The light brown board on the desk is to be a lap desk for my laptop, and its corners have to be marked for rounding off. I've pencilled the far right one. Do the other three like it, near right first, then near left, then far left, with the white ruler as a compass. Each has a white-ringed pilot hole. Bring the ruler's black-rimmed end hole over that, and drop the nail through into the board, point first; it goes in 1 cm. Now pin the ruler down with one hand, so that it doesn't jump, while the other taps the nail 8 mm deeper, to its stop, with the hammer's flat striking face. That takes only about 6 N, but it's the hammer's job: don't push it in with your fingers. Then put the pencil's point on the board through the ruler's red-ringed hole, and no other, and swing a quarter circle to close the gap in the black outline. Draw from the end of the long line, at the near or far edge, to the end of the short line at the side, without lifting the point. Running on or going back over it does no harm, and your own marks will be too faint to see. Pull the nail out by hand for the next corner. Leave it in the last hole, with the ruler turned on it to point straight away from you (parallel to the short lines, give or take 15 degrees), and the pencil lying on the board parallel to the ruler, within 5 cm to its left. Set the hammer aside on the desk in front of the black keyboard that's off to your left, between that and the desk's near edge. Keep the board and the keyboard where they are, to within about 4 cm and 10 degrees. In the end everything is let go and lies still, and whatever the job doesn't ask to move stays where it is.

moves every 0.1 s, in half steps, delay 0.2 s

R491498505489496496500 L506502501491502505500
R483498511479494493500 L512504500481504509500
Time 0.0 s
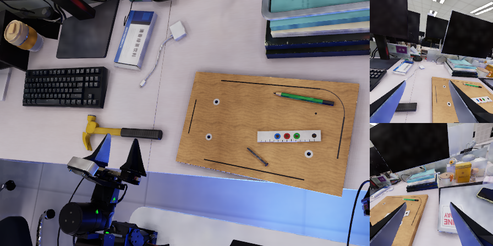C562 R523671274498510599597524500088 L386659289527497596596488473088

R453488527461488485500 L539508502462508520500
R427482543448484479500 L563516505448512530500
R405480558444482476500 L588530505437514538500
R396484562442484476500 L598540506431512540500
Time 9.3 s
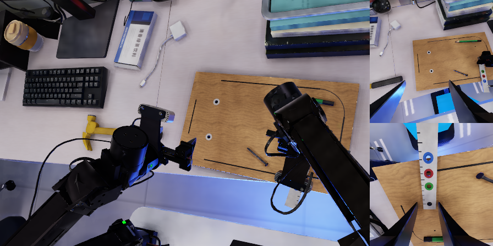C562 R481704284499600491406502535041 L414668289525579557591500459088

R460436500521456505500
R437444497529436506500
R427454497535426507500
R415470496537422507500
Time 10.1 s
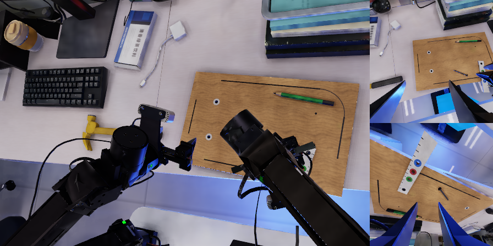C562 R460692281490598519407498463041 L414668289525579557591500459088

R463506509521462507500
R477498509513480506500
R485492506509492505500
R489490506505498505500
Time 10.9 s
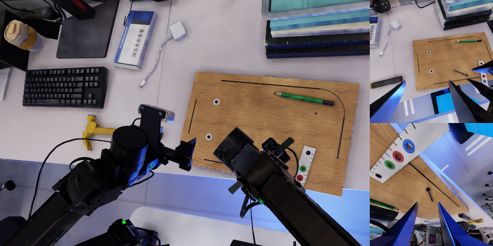C562 R454695281481594527420502439041 L414668289525579557591500459088

R494492503
R496496503
hold
hold
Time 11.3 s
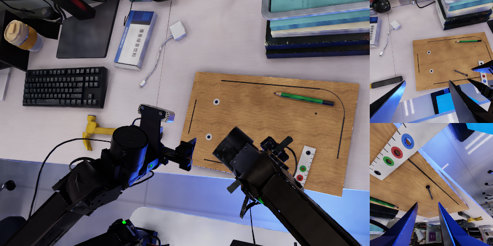C562 R453694282480594528420502439041 L414668289525579557591500459088

hold
R498514500500498500481
R498530500500498500481
R500548500500498498488
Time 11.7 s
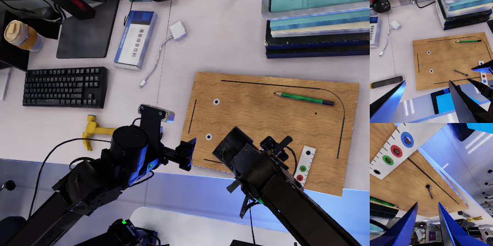C562 R453694282480594529421502439034 L414668289525579557591500459088

R500556500
R500542500
R500526500
R500512500
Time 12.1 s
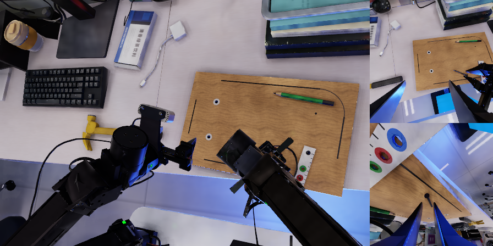C562 R452702282480594528421502439022 L414668289525579557591500459088

R502510498
R504508497
R504508497
R504508497
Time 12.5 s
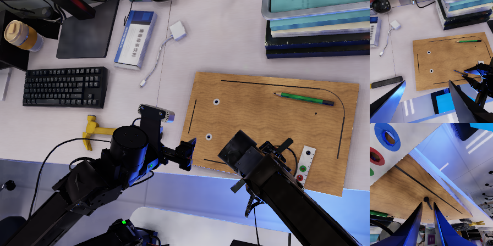C562 R452703282480593529421502438022 L414668289525579557591500459088

R504508497
R502506498
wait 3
R500502498498498500478 L500500500500500500460
R500502498498498500478 L500500500500500500460
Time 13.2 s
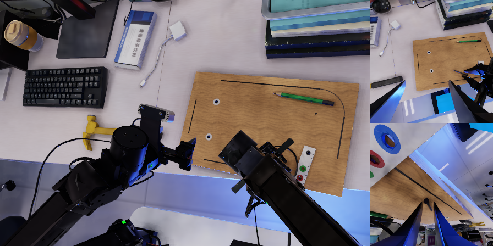C562 R452703282480594529421502438022 L414668289525579557591500459088

R502502498500500500490 L500502500500500500472
R504502497 L502504500500500500492
R504494499498504500500 L512522498504508497500
R506488499498506502500 L522538497507516495500
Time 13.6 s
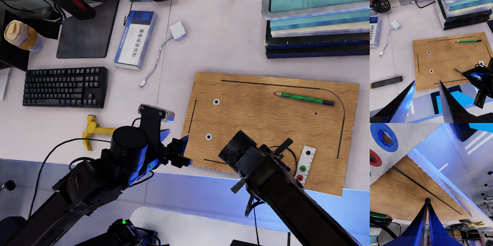C562 R452703282479593528422501438004 L414668289525578557591500459047

R508472497494526515497 L537558493516536486500
R508456499490544528497 L552566494525554476500
R507452503486562540497 L558566496530566471500
R507458503483572547497 L562558497536572468500
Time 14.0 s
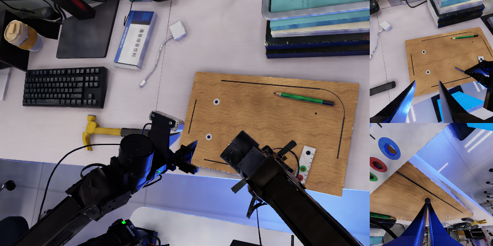C562 R454700282477593528414494449004 L417681288540573556582498443047

R507464503479578552497 L554542496538574468500
R503462506480578556497 L546530495538572470500
R505462507478578558497 L534506497533556475500
R505462507476576560497 L523494495525542480500
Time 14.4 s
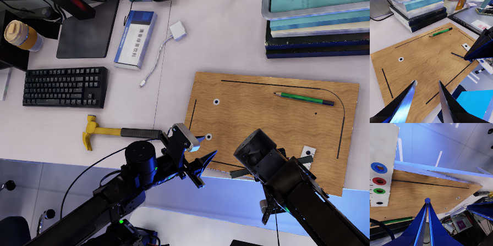C562 R457695282466589531406466494004 L424694288572554543552498415047

R507462507474574560497 L514490496514524488500
R509464507473570563497 L507496493507512495500
R511464508471568563497 L505496493504506497500
R511464508469568565497 L503498493
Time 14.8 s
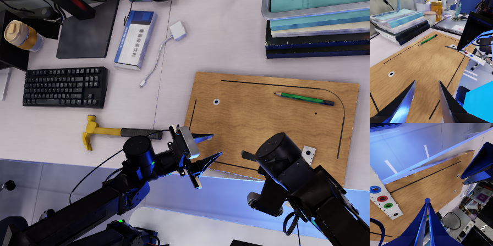C562 R461691282453580537431441541004 L427694289583544535538503407047

R511464508467564567497 L503500493
R513464508467562567497 L503498493
R513466508466560570497 L503500495
R513466508464558572497
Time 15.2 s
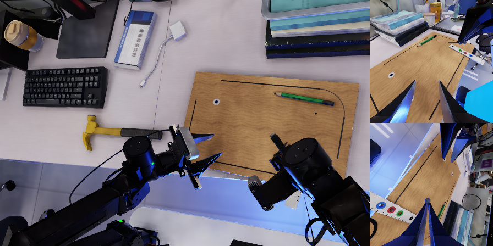C562 R466688282443570544479436574004 L427694289583543535537504407047

R515468508462554574497
R515468508462550574497
R517472508462546574497
R519472507465544576497
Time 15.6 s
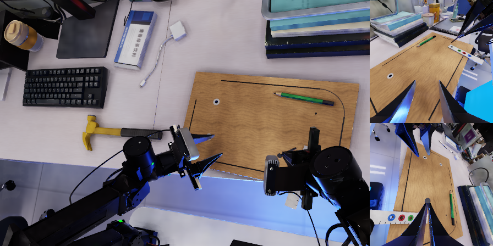C562 R471687282435556551532459585004 L427694289584543534536504407047

R527488508471534563497
R536502509479524552497
R529514508490510530497
R517512506500502516497
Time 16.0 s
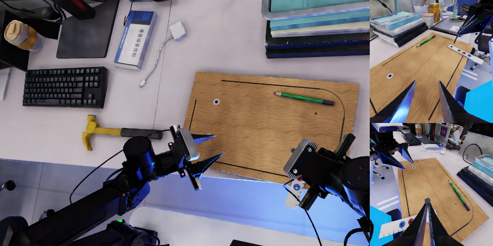C562 R477689282431543558562495578004 L427694289584543534536504407047

R505498505507498507497
R499488504507498505497
R495482505507496505497
R494486503507496505497
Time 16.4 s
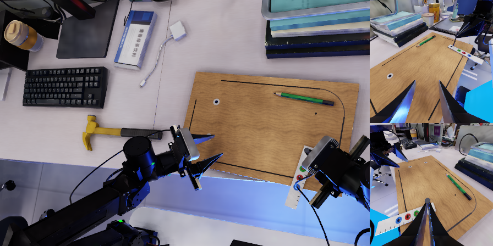C562 R480692283430541558564500577004 L427694289584543534536504407047

R494484503507498503497
R494484503507498503497
R498490502
R498494502
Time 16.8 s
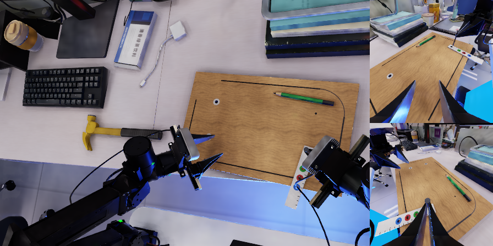C562 R480691283429540558563499577004 L427694289584543534536504407047

R498496500
hold
hold
R500502502
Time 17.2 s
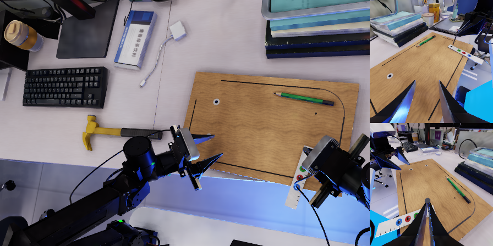C562 R480690283428539558563499578004 L427694289584543534536504407047

R498506502
R498508502
R500508502
R502506502
R502504500
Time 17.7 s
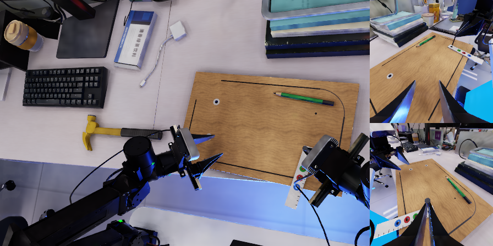C562 R479691284428538558563499578004 L427694289584543534536504407047

hold
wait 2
R502504498
R503506495
R502504498
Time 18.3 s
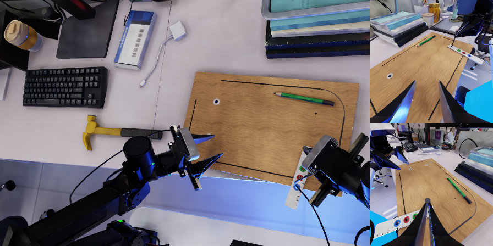C562 R479692283428538558563499578004 L427694289584543534536504407047

hold
hold
hold
R500502500
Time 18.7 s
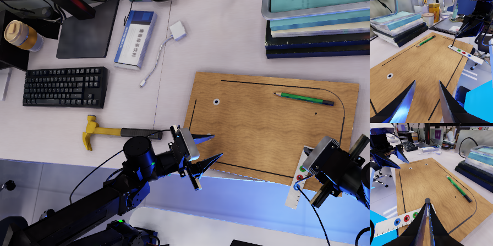C562 R480692283428538558563499578004 L427694289584543534536504407047

R500506500
R500508500
R500508500
R500508500
R500510498
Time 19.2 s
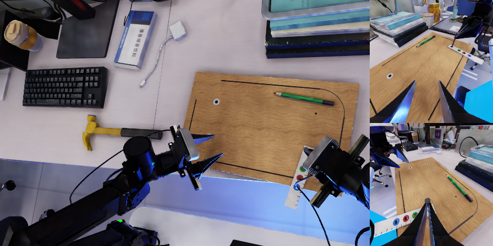C562 R480694283428538558563499578004 L427694289584543534536504407047

R500512498
R500512500
R502508500
hold
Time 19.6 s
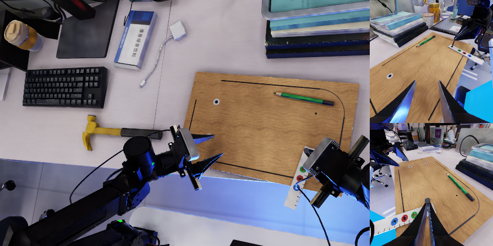C562 R480696283428538558563499578004 L427694289584543534536504407047

hold
hold
R500500500500502498517 L490494503494492501510
R500502500500502498517 L481488505488484504510
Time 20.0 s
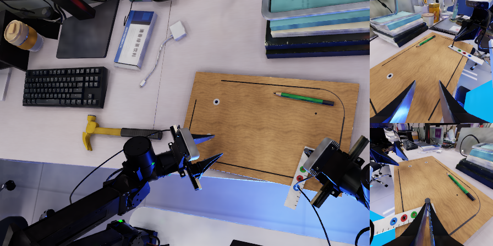C562 R480696283428538558563499578004 L427694289584543534536504407047

R504502499500502498512 L459484512473460506506
R504502497 L444486516461442510500
R510498482 L426492519453428511500
R513494468501498496500 L416498518451420509500
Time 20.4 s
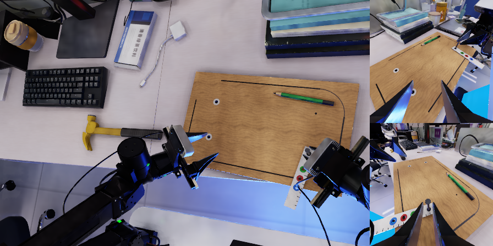C562 R480696283429538559563499577019 L422690289575549544553495415056

R508496458512488482500 L400502521453416509500
R499500452520480469500 L390502524457412508500
R490504457530470453500 L380502524461412508500
R485510468536464442500 L374500523465410509500
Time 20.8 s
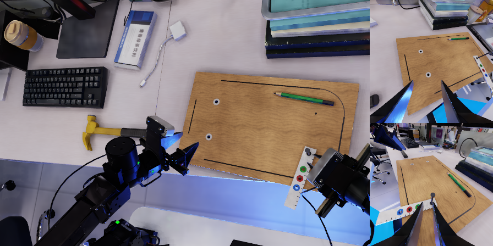C562 R482694276429540558559488580019 L407688292546567558587480455056

R482514476541460437500 L370502523471410510500
R483512478543456437500 L366502522475410512500
R481512483544454439500 L362504522479408511500
R482512485544452439500 L362502522484408514500
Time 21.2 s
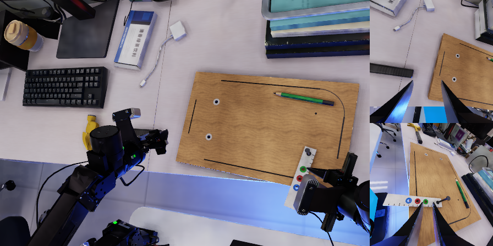C562 R478695271432552552526452584019 L387687297509580560598481511056

R484512486544450439500 L364504522488408518500
R486512488542448441500 L367504519493408521500
R491514491540446444500 L373506517500408524500
R493514495537446446500 L381506513502410530500
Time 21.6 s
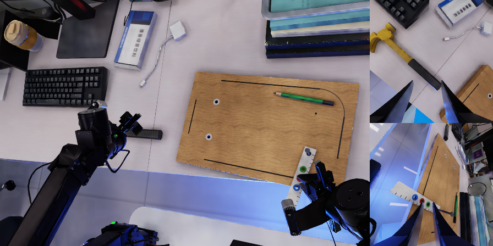C562 R475697269437563546479430568019 L365688303470584546578493563056

R495512497528460459500 L394510509507414533500
R500508498520470471500 L404514508509418535500
R502504500510484484500 L427512501508440529500
R500500500505494493500 L447508498507460523500
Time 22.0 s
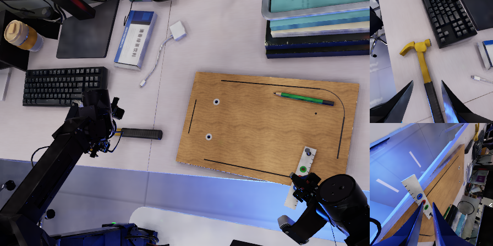C562 R474699268443571542445429545019 L347693308438575523537501593056

L471498496504478514500
L483494496501490510500
L489490494499494508500
L489490492497496508500
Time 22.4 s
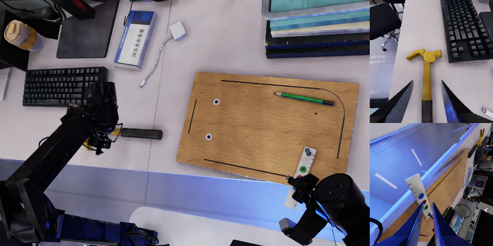C562 R474699268443571541442430542019 L342695310430570515521500598056

L489490492497496507500
L489490492497498507500
L493494493
L495496497
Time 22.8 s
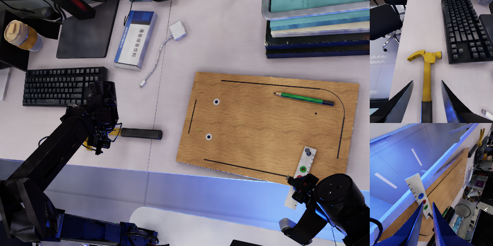C562 R474698268444571542442430541019 L341695309429569514520501598056

L497498496
hold
hold
hold
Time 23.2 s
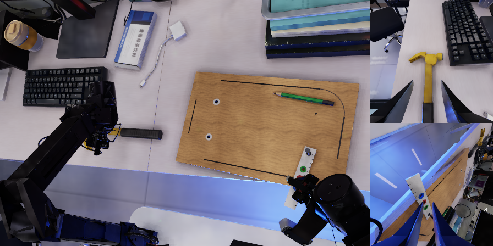C562 R474699268444571542442430542019 L341694309428568514520501598056

R500502500500500500481 L500516500
R500504500500500500481 L502534500
R500512502500500500493 L502558502
R500522502 L503572504
R500524500 L503556508
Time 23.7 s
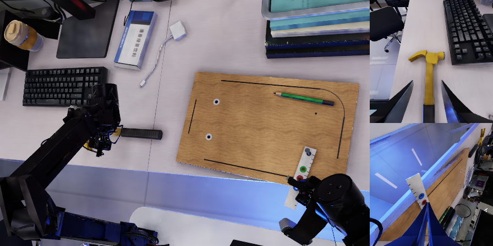C562 R474699268444572542442430542000 L341700308428568513519502598056

R498518500 L503536510
R498512502 L503514508
R500510502 L503508504
R500506502 L503504504
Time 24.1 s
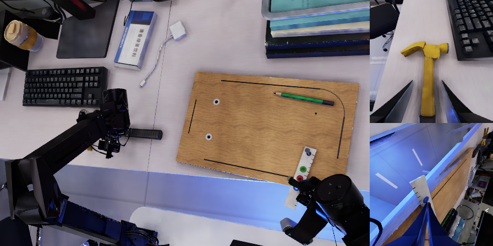C562 R474703268444572541442430542000 L341707308427568513520502598056

R502506500 L502504502
R504506497 L502504502
R503506495 L502504502
R501506496 L502502502
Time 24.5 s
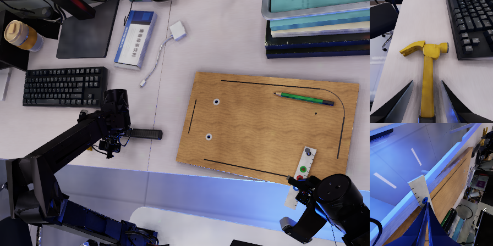C562 R473703269443571542442429541000 L341707308427568513520502598056

R501506496
R501506496
R503506495
R504504497
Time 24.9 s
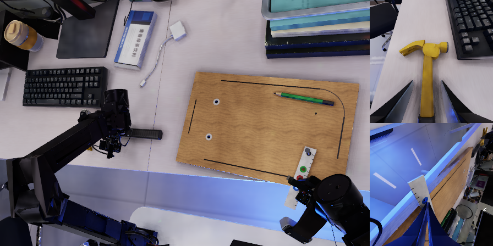C562 R473703269443571542442429541000 L341708308428568514520502598056

R501504496
R501504496
R501504496
R501504496
R501504496
R504504497
R502504498
R501504496
R502504498
R502504498
R502504498
L500502500500502500460
L500502500500502500460
L500500500500500500460
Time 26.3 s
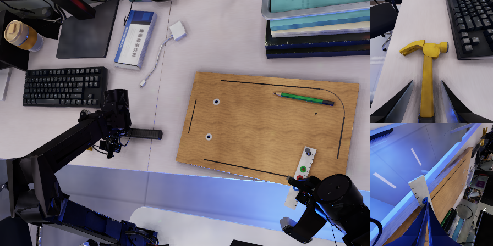C562 R473703269443571542442429541000 L341708309428568514520501598043

L500500500500500500477
L500500500500500500479
L500500500500500500479
L500500500500500500479
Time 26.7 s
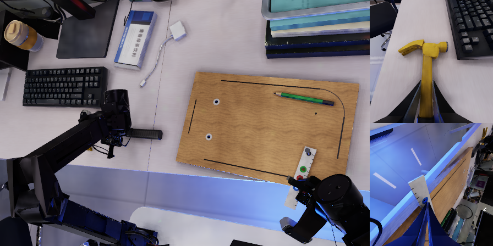C562 R473703269443571542442429541000 L341708309428568514520501598022

hold
L502488500
L502478500
R500502498 L514454498498512498490
R500502498 L524432500498522498490
L533426503494540501490
L536436501492552499490
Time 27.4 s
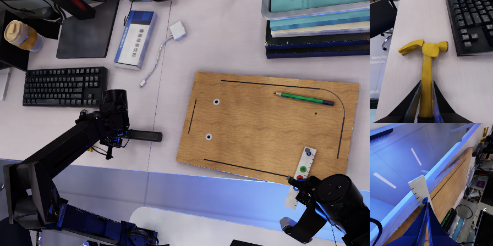C562 R473703269443571542442429541000 L345703307432571517527503596022

L544448500490562499490
L549452501492564501490
L555454504494566503490
L559454505497566505490
